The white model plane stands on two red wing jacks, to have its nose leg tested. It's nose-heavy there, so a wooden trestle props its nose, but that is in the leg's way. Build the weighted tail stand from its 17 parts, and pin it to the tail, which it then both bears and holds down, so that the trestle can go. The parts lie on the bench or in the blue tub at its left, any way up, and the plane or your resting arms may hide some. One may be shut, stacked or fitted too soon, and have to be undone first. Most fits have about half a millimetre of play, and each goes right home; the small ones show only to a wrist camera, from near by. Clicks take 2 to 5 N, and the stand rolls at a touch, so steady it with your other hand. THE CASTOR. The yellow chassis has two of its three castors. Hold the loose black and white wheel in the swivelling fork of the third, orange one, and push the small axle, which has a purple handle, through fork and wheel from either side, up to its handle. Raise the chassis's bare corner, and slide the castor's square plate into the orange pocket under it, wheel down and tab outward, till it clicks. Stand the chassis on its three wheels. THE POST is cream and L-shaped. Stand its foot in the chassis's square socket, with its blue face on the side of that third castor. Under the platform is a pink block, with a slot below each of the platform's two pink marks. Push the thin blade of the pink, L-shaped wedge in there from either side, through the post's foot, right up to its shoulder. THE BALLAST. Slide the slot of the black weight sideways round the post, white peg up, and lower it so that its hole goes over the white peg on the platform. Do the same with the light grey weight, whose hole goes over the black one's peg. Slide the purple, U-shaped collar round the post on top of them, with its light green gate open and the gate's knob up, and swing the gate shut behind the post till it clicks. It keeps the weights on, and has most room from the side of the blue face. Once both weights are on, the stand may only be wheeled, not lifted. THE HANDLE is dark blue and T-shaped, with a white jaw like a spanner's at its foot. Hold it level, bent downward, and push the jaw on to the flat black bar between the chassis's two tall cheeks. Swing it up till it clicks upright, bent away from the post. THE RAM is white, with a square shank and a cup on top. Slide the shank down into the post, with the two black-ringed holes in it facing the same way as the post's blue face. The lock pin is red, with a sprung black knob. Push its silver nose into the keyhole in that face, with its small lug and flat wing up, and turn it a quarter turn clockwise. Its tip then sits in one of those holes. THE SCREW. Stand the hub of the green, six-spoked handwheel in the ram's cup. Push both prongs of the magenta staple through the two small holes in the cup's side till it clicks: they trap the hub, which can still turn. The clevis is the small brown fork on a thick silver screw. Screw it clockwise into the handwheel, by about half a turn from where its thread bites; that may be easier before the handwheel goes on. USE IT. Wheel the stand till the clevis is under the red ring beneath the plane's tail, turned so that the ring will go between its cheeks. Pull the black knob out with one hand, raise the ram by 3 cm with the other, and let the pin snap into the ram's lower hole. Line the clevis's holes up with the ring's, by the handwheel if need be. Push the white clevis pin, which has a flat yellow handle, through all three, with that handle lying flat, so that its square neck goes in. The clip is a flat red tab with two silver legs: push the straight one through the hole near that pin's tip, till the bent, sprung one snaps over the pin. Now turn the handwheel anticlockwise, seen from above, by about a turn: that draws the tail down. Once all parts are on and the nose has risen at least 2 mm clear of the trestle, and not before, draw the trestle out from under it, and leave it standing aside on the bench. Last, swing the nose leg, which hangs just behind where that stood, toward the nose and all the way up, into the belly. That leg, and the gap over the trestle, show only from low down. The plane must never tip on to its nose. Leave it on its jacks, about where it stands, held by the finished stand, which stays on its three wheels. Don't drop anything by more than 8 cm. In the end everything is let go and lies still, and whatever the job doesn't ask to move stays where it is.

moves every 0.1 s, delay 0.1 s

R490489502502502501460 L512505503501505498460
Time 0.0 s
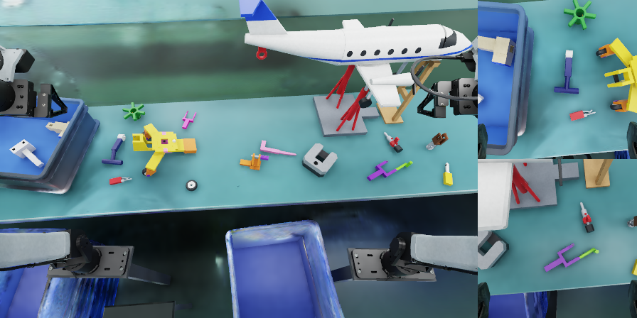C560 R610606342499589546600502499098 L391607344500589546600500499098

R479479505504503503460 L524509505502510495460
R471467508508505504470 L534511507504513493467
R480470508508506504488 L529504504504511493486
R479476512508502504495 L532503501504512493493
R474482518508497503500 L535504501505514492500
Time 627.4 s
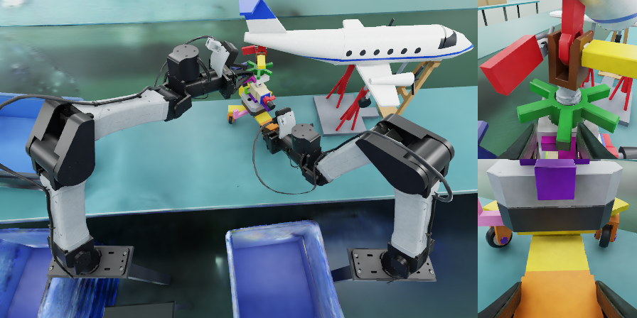C560 R523665378453527584587500549050 L508621391586514549549498413028

L505497493503507500488
L503498494502505500485
L502499496502505501490
L501499496502504501500
L501499496502504501500
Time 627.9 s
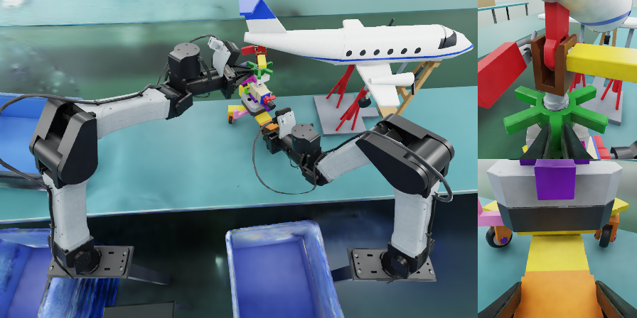C560 R523665378453527584587500549050 L509621390589513544545498411009

L501499496502504500500
L501499496502503500500
L499500498501494500500
L498500501501485500500
L495500502501477500500
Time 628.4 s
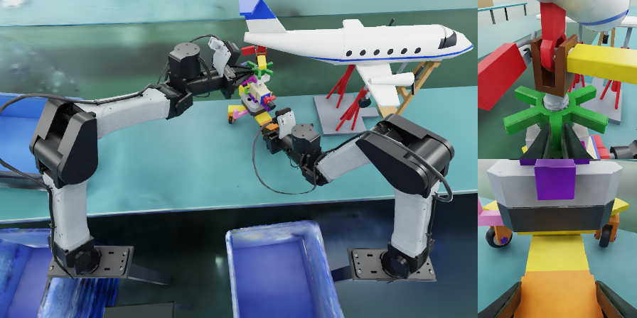C560 R523665378453527584587500549050 L509621390589513545545500411009

L494500499499471500500
L492500499498468500500
L491500498498466500500
R498500499 L490500499499474500500
L489500500499482500500
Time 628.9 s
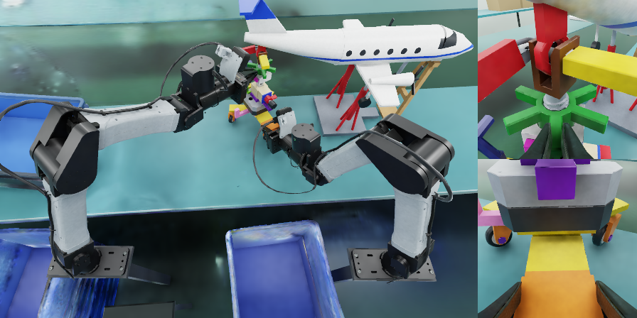C560 R524665378454527585588500547050 L511621389572513568569501427009

L488500501499489500500
L488500501499492500500
L488500501499493500500
L488500501499494500500
L489500501499495500500
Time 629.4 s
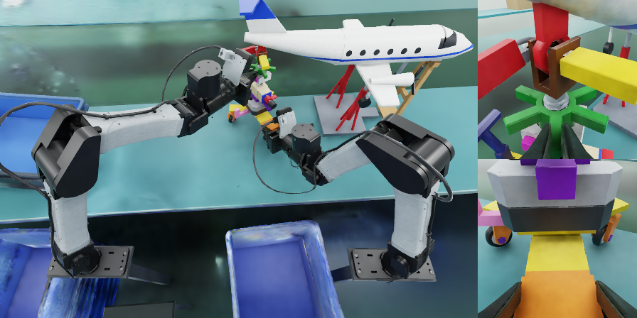C560 R524665378454527585588500547050 L511621389566513574575501433009

L493500500500497499500
L495500501
L496500501
L497500502
L497500502
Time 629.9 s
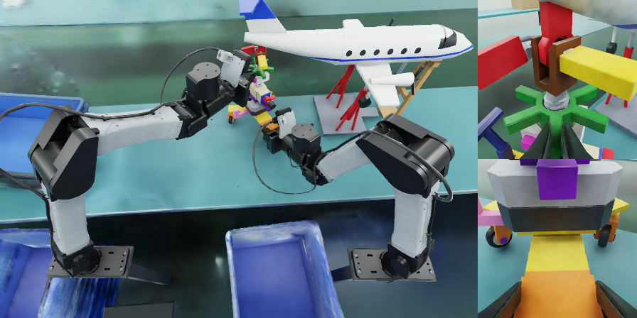C560 R523665378453527584587500549050 L510621388564512575576500435009

L497499502
L497500502
L497499502
L498499502
L498500502
L498500502
L498500502
L498500502
L498500502
L499500500500490500500
L500499498500482500500
L501499497499474500500
L501500498499471499500
R502500501 L502501500499469499500
R503500502 L503502501499468498500
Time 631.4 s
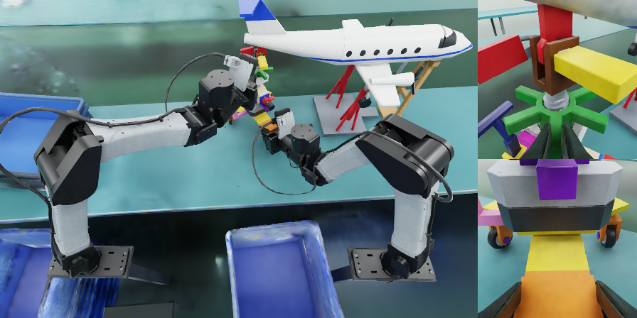C560 R522665377452527584587500549050 L511621386546514587588503453009

R503500502 L508501500500468497500
R503500502 L513500499501468497500
R502500501 L511500499501477497520
L508500498502487496520
L510498493502503496511
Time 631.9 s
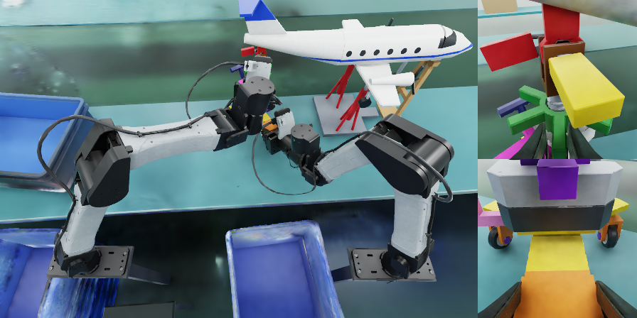C560 R522665377452527583587500550050 L512621387510514599599503489022

L518498486501516496500
L521502477500526498500
L523494471500533498500
L518490474500538500500
L513489479500540500500
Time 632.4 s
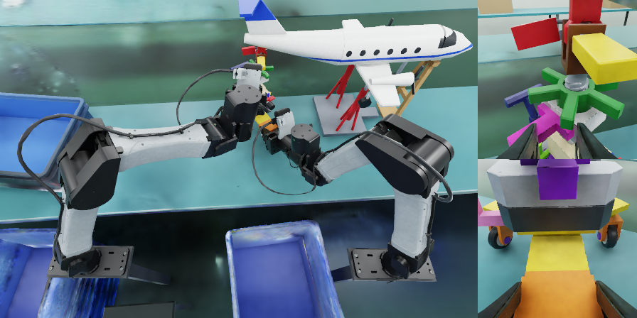C560 R522665377452527584587500550050 L508623383519513597598500480028

L507490489501541500500
L505490494501542500500
L509492499502543500500
L513492501502545500500
L525492495503546500500
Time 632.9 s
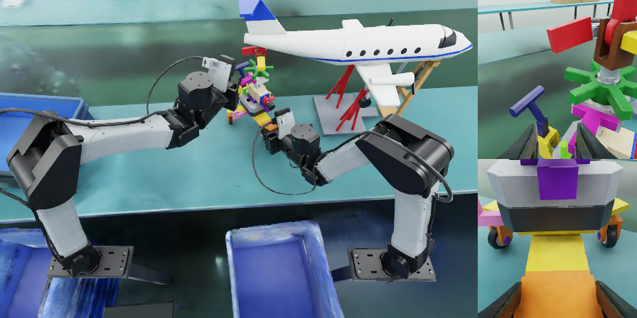C560 R522665377452527584587500550050 L497622388549515586587499451028

L534492489503547500500
L544491484503546499500
L548494485503544499500
L545501486502537500500
L539504489502531501500
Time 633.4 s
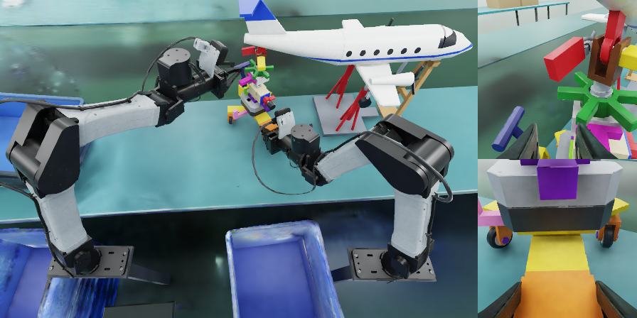C560 R523665377453527584587500549050 L500620393577514562563498422028

L535502485503524500488
L531499483503520499488
L527499483502516499485
L525499485502514499491
L523500486502513499500
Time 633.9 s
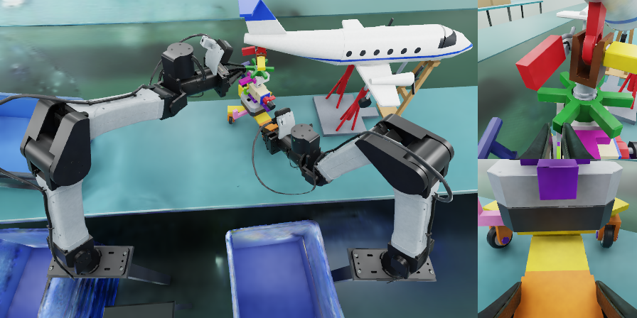C560 R523665377453527584587500549050 L504621393585514552552499415007

L523500486502513499500
L522500486502512500500
L522501487502512500500
L516502490501502500500
L513502491500493500500
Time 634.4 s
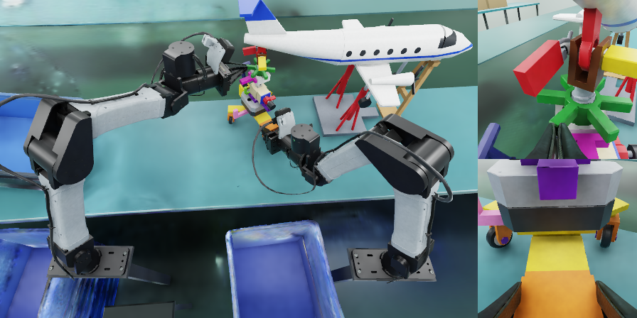C560 R523665378454527584588500548050 L505620393586513550550500414004

L510502490500484500500
L509502488499478499500
R498500499 L508501485498475499500
R497500498 L507501483497475498500
R497500498 L508500481498475498500
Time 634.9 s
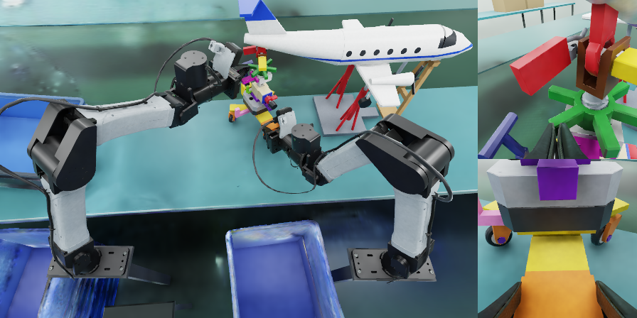C560 R524665378455527585589500547050 L506621394570512571571503430004

R498500498 L508500480498475498500
R498500499 L510501479498476498500
R498500499 L511501480498476498500
R498500499 L514501482498477498500
L515502484498476497500
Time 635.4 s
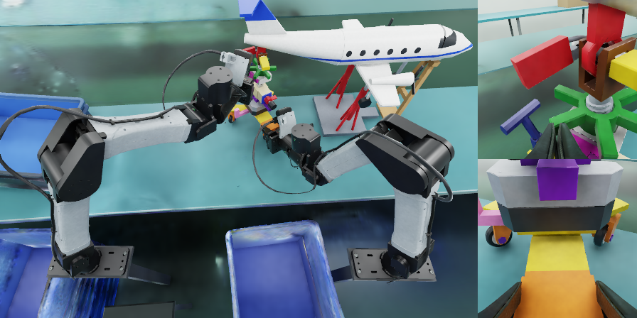C560 R524665378454527585588500547050 L506621391538513592592504462005

L521501484499477496500
L527500483499478495500
L527500483500487494523
L526500483500498493523
R498500499 L520499484500511493513
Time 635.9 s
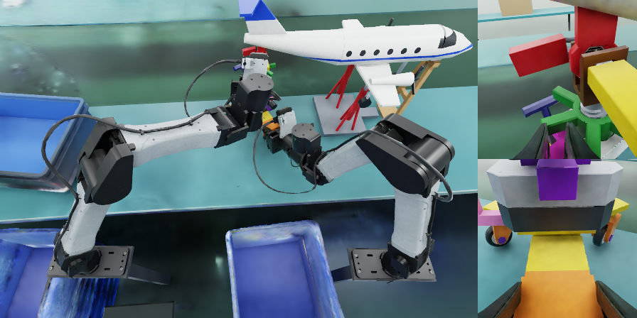C560 R524665378454527585588500548050 L508620389502512599600506498020

R498500498 L527498480500523493500
R498500499 L527498471499532495500
L524495465498537498500
L511491469499537500500
L500489477500536499500
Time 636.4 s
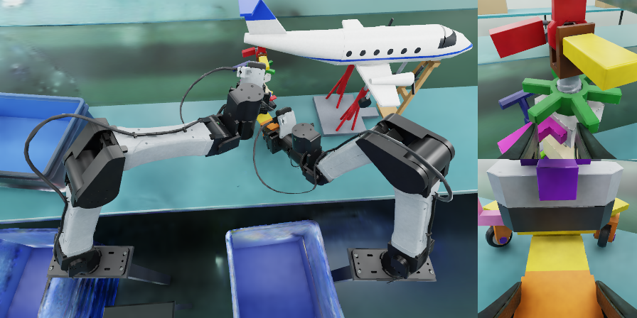C560 R523665378453527584587500549050 L512623383523513596597500476027

L489487489501535499500
L481487500501532499500
L487487499501525499500
L494488496501521499500
L497490495502517499500
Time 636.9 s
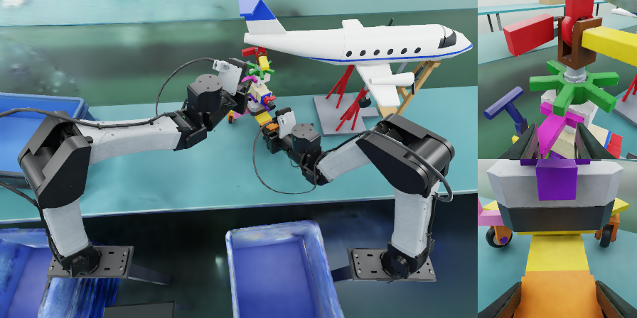C560 R523665378453527584587500549050 L505623385553515584585500447027

L496489496502515499500
L494490497502512499500
R502500501 L493490498501510499500
L494490497501509499500
L494490497502508499500
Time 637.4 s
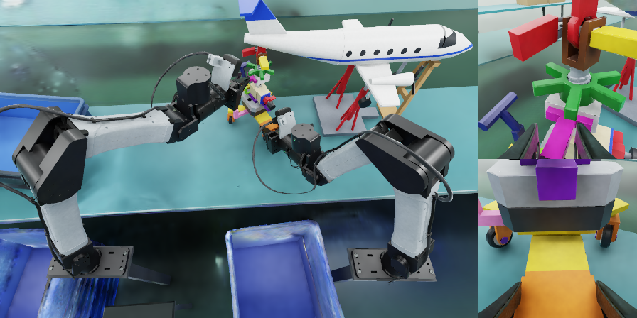C560 R523665378453527584587500549050 L504623387563514576577500436027

L493489497502508499500
L494490497502507499500
L495490496501506499500
L497489494501505499500
L498489493501503499500
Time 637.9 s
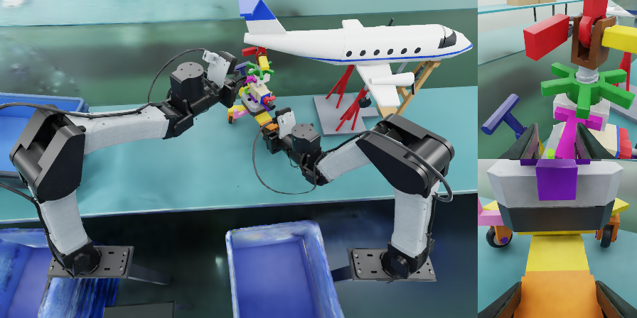C560 R523665378453527584587500549050 L502623389567514573573500432027

L498489494501503499500
L498489494501502499500
L498489494501502499500
L497489495
L497491496
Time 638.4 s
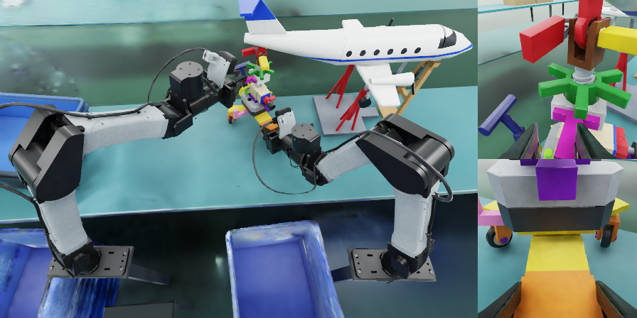C560 R523665378453527584587500549050 L502622388568514572572500431027

L497496497
L498503499
L499505500
L500503500
L500502500
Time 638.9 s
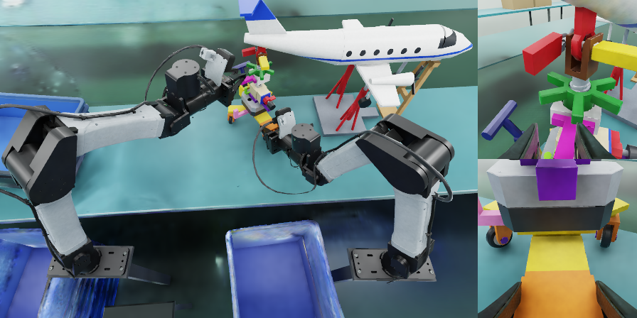C560 R523665378453527584587500549050 L502620387569513571572500430027

L500502500
L500502500
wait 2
L506501499501509500500
L513501497501517500500
L520501499501519500500
L528501501501517500500
L529503504501512500500
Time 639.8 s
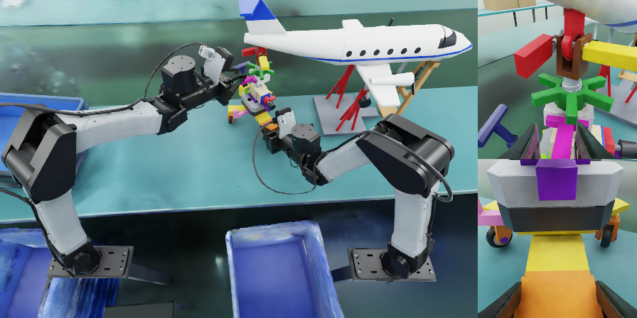C560 R523665378453527584587500549050 L503619387577512563563500422027

L525506506500507500500
L518506506500504500489
L514505505500503500489
L511504504500502500485
L510504504500502500490
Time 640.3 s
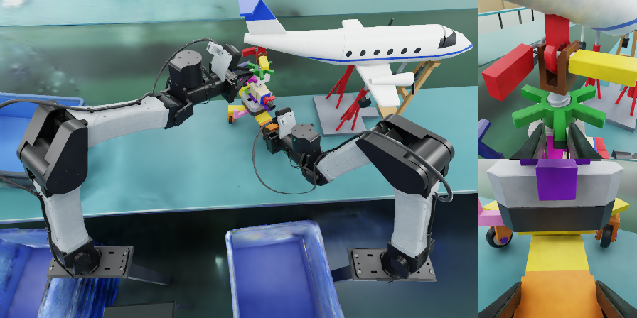C560 R523665378453527584587500549050 L508619388581512557558500418013

L509505504
L509505504
L507505503
L505504502
R497500498 L503503503500491500500
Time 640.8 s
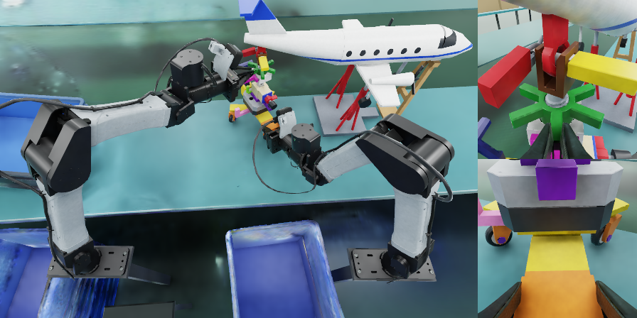C560 R524665378455527585589500546050 L509619388582512556556500417008

R497500498 L501503505500482500500
R497500498 L502503503499475500500
R497500498 L501504501499470499500
R496500497 L500504498499467499500
R495500497500497500490 L500504496499466499500
